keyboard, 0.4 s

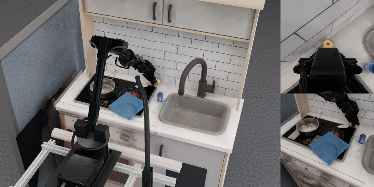R 47 911 1231, 42 85 32, 53 5 -84, 18. Camera 930, 0 62 78, 100 0 0

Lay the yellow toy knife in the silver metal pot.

> a9 r32 s3 x11
